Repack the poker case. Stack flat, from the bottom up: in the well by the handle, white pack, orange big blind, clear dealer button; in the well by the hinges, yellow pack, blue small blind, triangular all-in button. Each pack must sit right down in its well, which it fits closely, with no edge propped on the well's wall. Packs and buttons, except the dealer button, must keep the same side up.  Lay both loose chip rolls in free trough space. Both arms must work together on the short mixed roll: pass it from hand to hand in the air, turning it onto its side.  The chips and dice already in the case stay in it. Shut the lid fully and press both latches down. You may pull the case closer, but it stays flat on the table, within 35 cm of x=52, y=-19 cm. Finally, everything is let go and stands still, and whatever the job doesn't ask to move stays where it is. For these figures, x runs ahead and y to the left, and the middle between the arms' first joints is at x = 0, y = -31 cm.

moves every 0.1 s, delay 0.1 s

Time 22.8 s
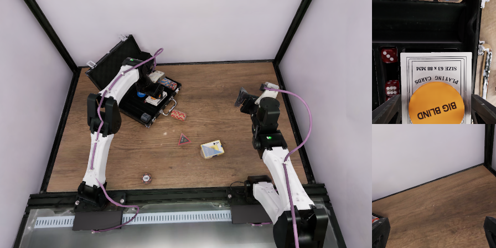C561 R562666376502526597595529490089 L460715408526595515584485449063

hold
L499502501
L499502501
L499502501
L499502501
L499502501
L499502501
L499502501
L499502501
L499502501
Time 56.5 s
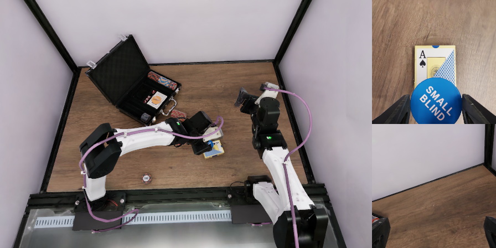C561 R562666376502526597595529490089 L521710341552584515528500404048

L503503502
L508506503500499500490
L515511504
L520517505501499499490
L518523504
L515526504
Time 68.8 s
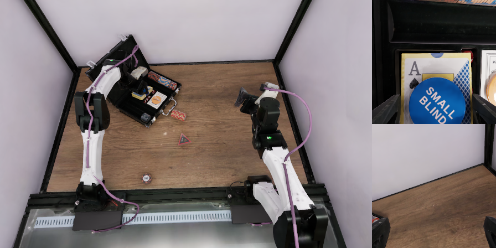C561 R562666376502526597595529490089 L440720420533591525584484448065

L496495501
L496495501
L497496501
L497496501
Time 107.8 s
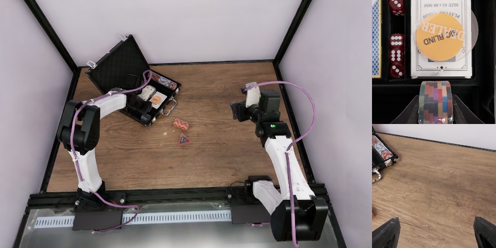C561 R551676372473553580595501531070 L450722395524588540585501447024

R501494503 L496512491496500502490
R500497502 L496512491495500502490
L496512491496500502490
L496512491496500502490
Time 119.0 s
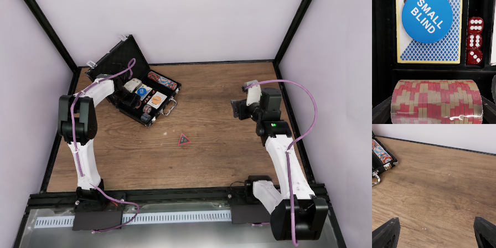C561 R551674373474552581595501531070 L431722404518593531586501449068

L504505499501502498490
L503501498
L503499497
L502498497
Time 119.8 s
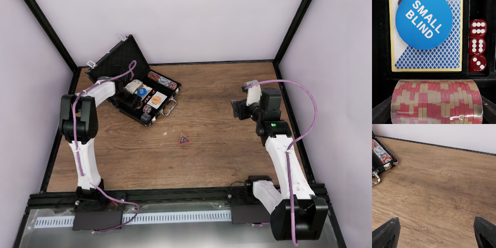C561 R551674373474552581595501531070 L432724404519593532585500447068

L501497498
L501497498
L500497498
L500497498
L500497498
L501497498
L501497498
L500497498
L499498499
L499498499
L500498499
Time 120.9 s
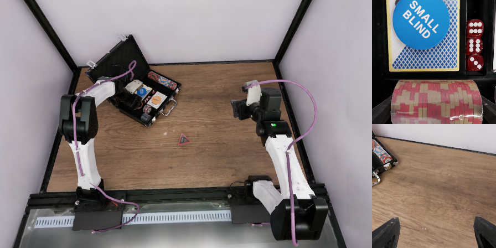C561 R551674373474552581595501531070 L432724404520593531585499447068

L500498499
L499498499
L499498500
L499498500500500500514
L499498500500500500511
L499498501501500500509
L501499508503500500500
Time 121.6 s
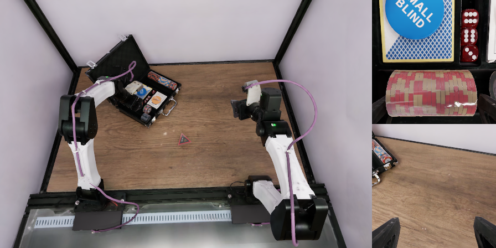C561 R551674373474552581595501531070 L432724402520594528585498447079

L502501510504500500500
L501502510503500500500
L501493512504500500500
L501484513505500500500
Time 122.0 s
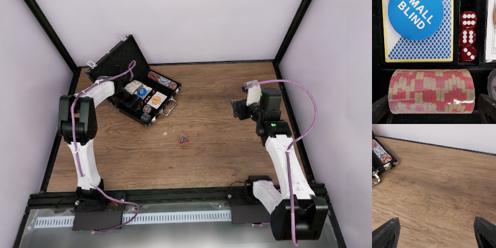C561 R551674373474552581595501531070 L432723402520594529585498447079

L501471512505500500500
L501458511504500500500
L507454499502502500500
L513452486499505501500
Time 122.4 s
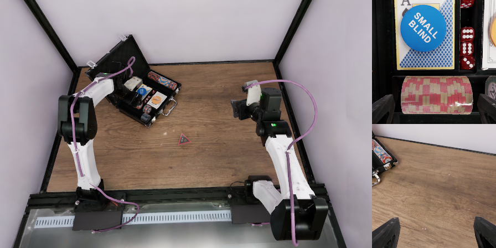C561 R551674373474552581595501531070 L432717405520592532585500447079

L528463469498511501500
L543474458498517501500
L562487445498523501500
L571497436497526501500
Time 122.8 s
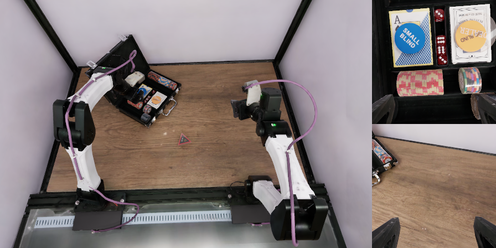C561 R551674373474552581595501531070 L440706399523592532580501440079

L575502432497528501500
L575502434498528500500
L572501436499527500500
L571499440500526499500
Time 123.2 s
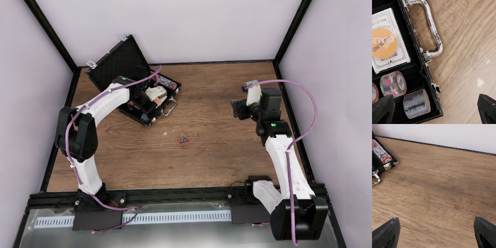C561 R551674373474552581595501531070 L467706377530593521557500418079

L566503448501524498500
L561508455502523497500
L545518465501518498500
L534525472500515499500
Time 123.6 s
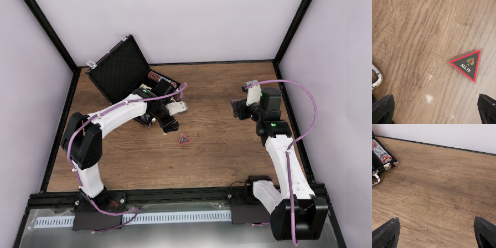C561 R551674373474552581595501531070 L486706362535592514536500407079

L522527480499511501500
L515527485498508502500
L510523491498506502500
L507520493498504502500
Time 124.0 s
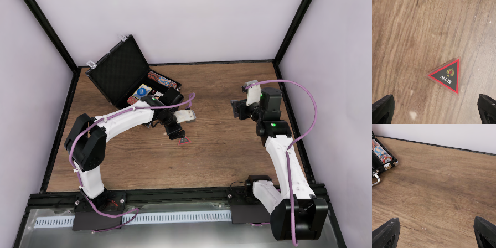C561 R551674373474552581595501531070 L491709358537592512529501404079

L505517495498503502500
L504516495498503502500
L503516495497503502500
L503516495497503502500
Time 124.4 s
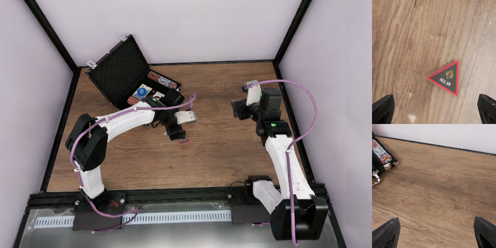C561 R551674373474552581595501531070 L492710358537592512529501404079

L503514495497503502500
L502509496
L502503497
L501499499
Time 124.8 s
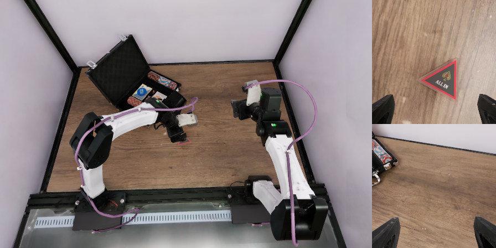C561 R551674373474552581595501531070 L492714357535593509526499403079

hold
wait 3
L502503502501499499500
L505508504502499498500
L506515504502499498500
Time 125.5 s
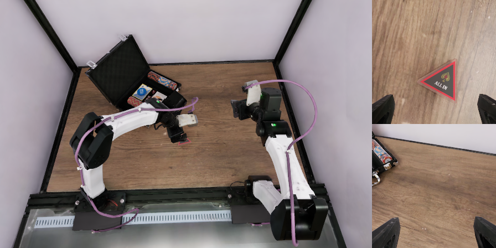C561 R551674373474552581595501531070 L493715357536593509526500403079

L507520503
L505525501
L504527501
L502524501
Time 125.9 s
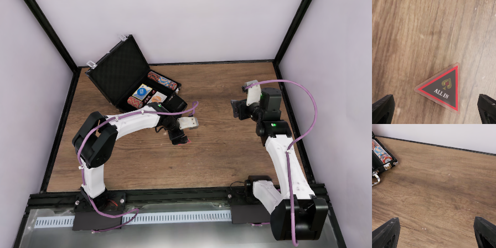C561 R551674373474552581595501531070 L493720357537592509525500403079

L502521502500498500500
L501517502
L501514501500498501500
L500510501
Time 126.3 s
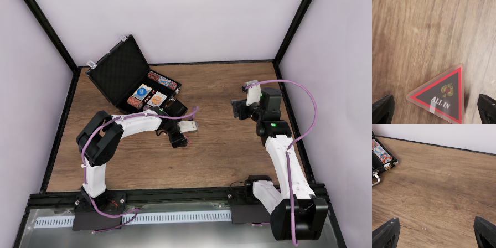C561 R551674373474552581595501531070 L493727356537593509524500403079

L500506501
L500503502
L499503502
L499503502
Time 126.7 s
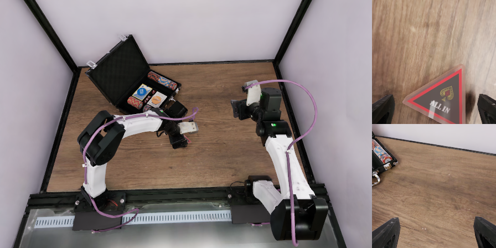C561 R551674373474552581595501531070 L494728356537593509524500403079

L499503502
L499503502
L499502501
hold
hold
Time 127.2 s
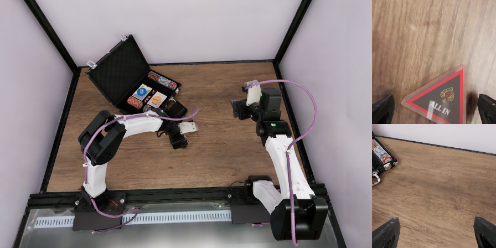C561 R551674373474552581595501531070 L493729356536593509526499403079

hold
hold
hold
hold
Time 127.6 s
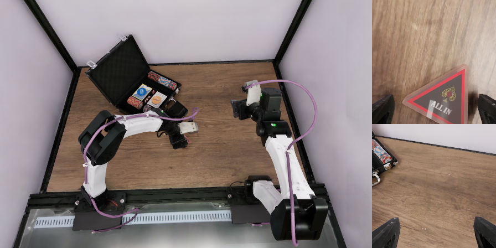C561 R551674373474552581595501531070 L493729356536593509526500404079

L500499501500500499470
L501499500500500499470
L500499500500500499482
L500500500499500500493
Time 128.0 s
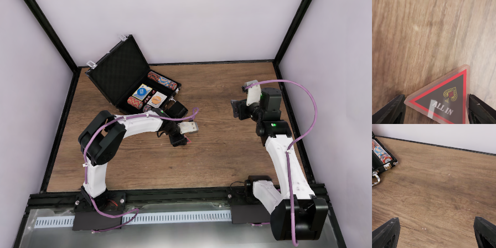C561 R551674373474552581595501531070 L493729357536593510526500404057

L500500500499500500493
L500499500499500500492
L502491501500500499490
L503482503501500498490
L504469504
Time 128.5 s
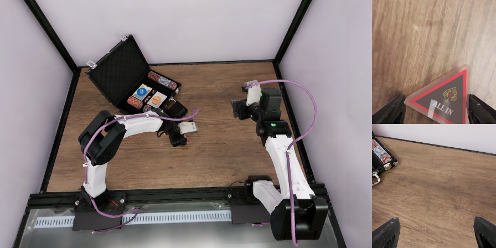C561 R551674373474552581595501531070 L493729357536593510526500404057

L504456504
L500443509502498498490
L493437512502496498490
L478441523501491498490
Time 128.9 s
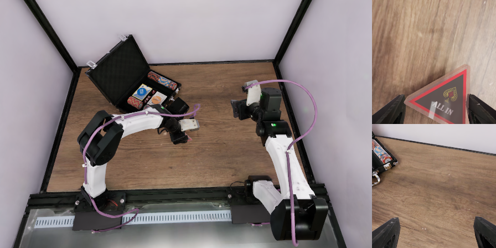C561 R551674373474552581595501531070 L494722357535593509526500404057

L466450532500487500490
L452466547499482500490
L447478554499481501490
L443484560499480501490
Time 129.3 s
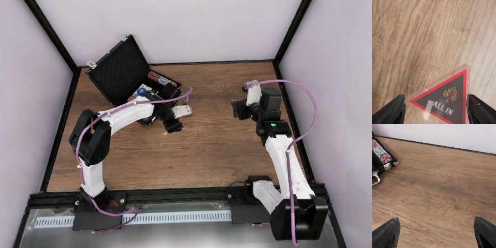C561 R551674373474552581595501531070 L485711368534593514538500408057

L442489564499479501490
L441496567498478501490
L439501566496478502490
L442501563496478501490
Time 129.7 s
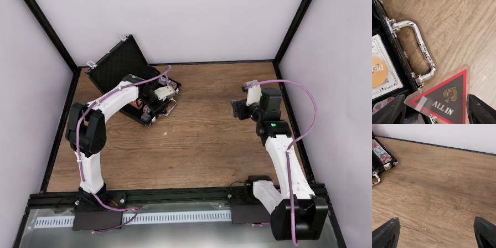C561 R551674373474552581595501531070 L464709391530593522561499421057

L445498562497479501490
L450498558500480500490
L455500556501481500490
L461510548502483500490
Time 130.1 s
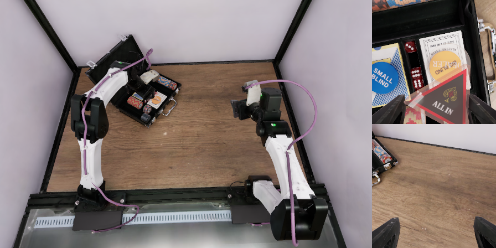C561 R551674373474552581595501531070 L450709408526593527575499434057

L466517543502485500490
L475525528501490501490
L482526521501493501490
L489519513502496501490
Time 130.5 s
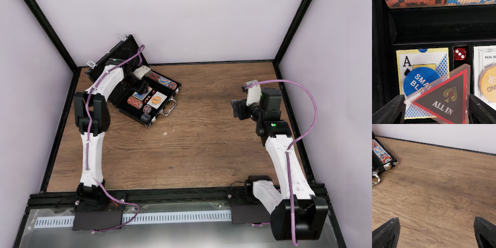C561 R551674373474552581595501531070 L440718419521593529583498445057

L492513508502497501490
L493507506
L493504504
L493501504
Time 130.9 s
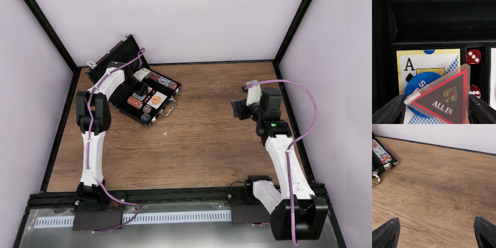C561 R551674373474552581595501531070 L440721420521593530584499445057

L493501504
L493501503
L493501503
L494501503
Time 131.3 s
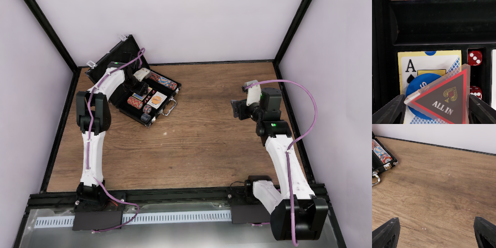C561 R551674373474552581595501531070 L440721420521593531584499446057

L494501502
L496500501
hold
hold
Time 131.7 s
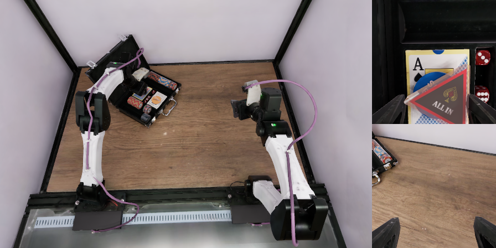C561 R551674373474552581595501531070 L438722421520593531585500447057

hold
hold
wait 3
L501500500500500500514
L501500500500500500513
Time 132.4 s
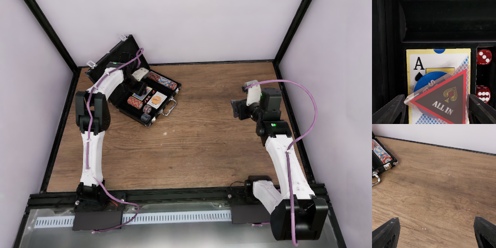C561 R551674373474552581595501531070 L438722421520593531585500447058

L501500500500500500510
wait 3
L500492502
L501484504502500499500
L501472505
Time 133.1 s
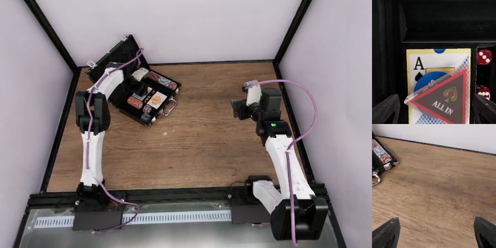C561 R551674373474552581595501531070 L438721421520593531585500447069

L501462505
L499459497
L495465487497500499500
L491478480496499498500
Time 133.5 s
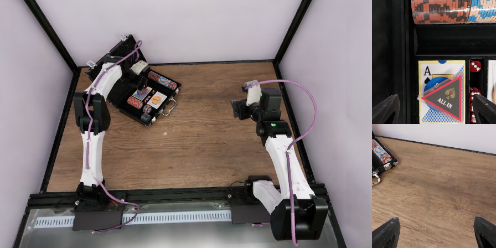C561 R551674373474552581595501531070 L438713423520592534585501447069

L489475481500498495500
L487469485506498492500
L487462490511497489500
L489456497517498486500
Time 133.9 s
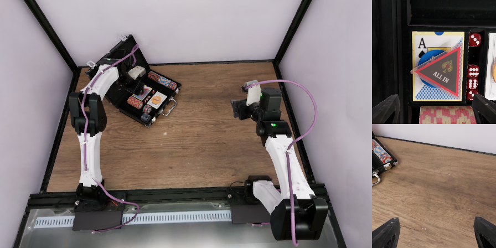C561 R551674373474552581595501531070 L434714415521593529586496450069

L490456499520498485500
L488459495519498484500
L487460492519498484500
L484459489519497483500
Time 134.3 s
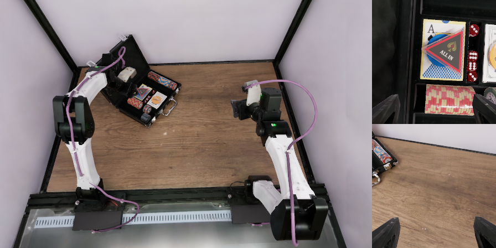C561 R551674373474552581595501531070 L428710410528588539588493453069

L482459486519497482500
L479457482520497481500
L477457480522497480500
L474457473521498478500
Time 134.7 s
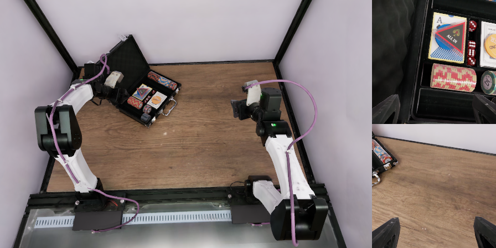C561 R551674373474552581595501531070 L420705401535579551590486459069

L472458467521498476500
L461457476518497479500
L452458485514496483500
L456455508511499489500
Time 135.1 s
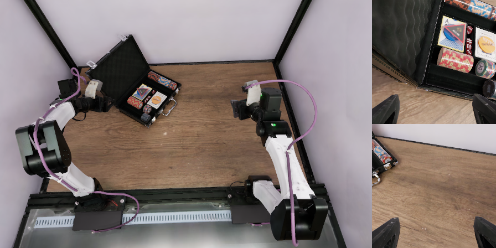C561 R551674373474552581595501531070 L404698390542562566591473468069

L464455522509502493500
L475455532508505497500
L483465531506506498500
L493479527503504498500
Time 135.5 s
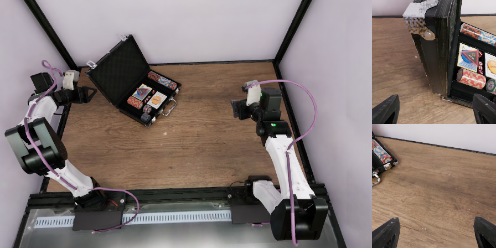C561 R551674373474552581595501531070 L390686398541555573591473469069

L500485529502503498500
L510491527502503498500
L515494526501503498500
L521496521501504498500
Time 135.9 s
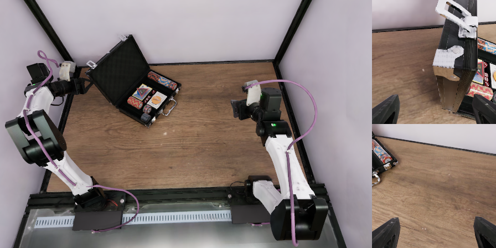C561 R551674373474552581595501531070 L388685405542554573591473469069

L520494519502504500500
L512492514503503500500
L506490510503501501500
L503489508504501501500
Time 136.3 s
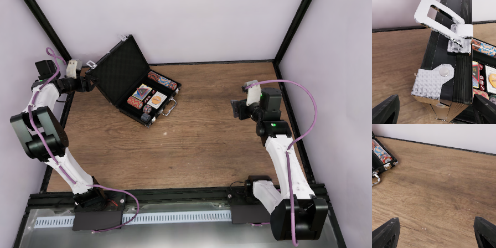C561 R551674373474552581595501531070 L393686409545555571589470467069

L503490508504501501500
L503489508504502501500
L503490507504502501500
L503491506503502501500
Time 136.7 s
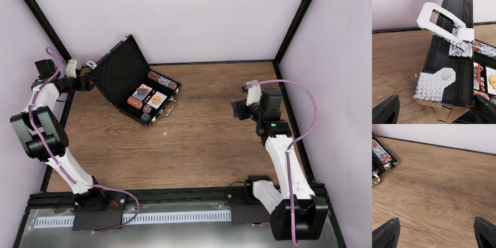C561 R551674373474552581595501531070 L392685410544554572590471467069

L504495503
L503498501
hold
hold
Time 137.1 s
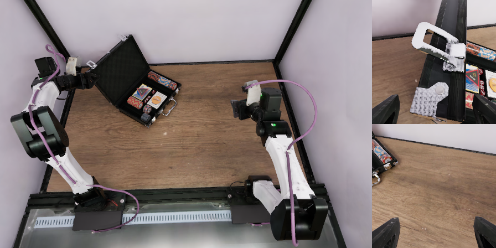C561 R551674373474552581595501531070 L393683411544553572590472465069

hold
hold
hold
hold
L504498497504504505488
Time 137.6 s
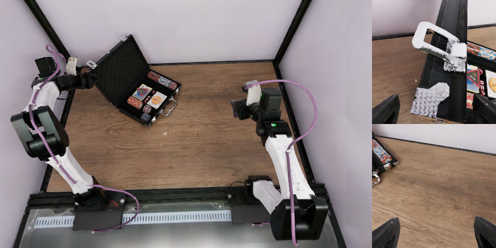C561 R551674373474552581595501531070 L393684411544553572590472465069

L507496495508507511488
L515493489511511516492
L523491484514513520500
L531486476517515524500
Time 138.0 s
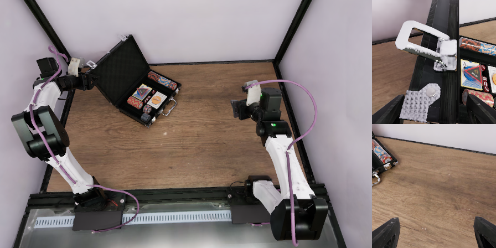C561 R551674373474552581595501531070 L396685410546554570588482456057

L535479473520515527500
L543481470521517527500
L547486470522517528500
L547494472522518528500
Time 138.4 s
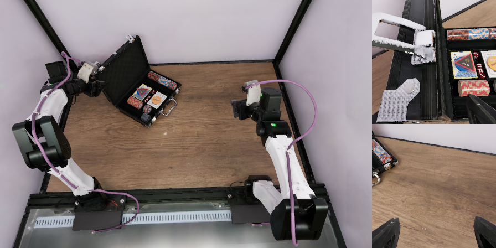C561 R551674373474552581595501531070 L407682403545554571582507443057

L545501474522517529500
L541508477522517528500
L537513478523516528500
L533516480523515528500
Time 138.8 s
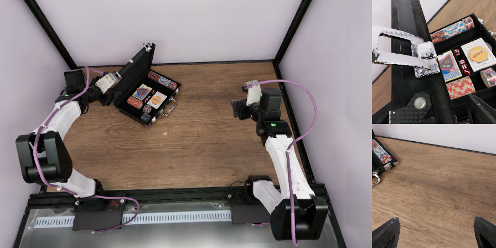C561 R551674373474552581595501531070 L426685394547553570560539430057

L529517482524514528500
L525517486524514528500
L522517489525514527500
L517516492525513525500
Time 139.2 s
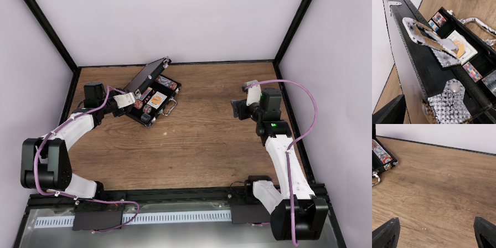C561 R551674373474552581595501531070 L438695387548556568532561427057

L515516493524512523500
L511515496523511521500
L509514499522510519500
L507517500519509517500
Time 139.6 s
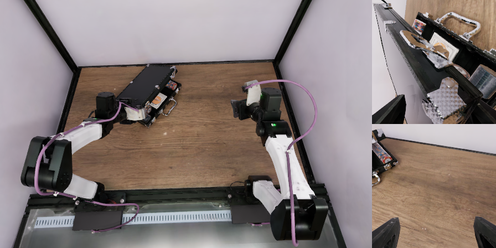C561 R551674373474552581595501531070 L444703383548555568506575435057

L506520499517508515500
L503519498514506512500
L501517497511504510500
L496510494509501506500
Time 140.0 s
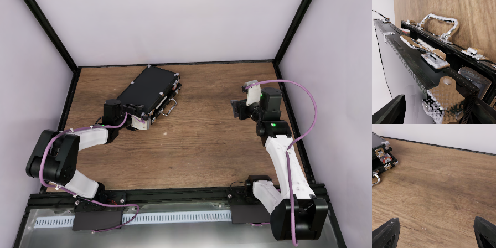C561 R551674373474552581595501531070 L447711381548556567491580440057

L492504492507500504500
L489500490505499502500
L488496489505498501500
L486491488504498500500
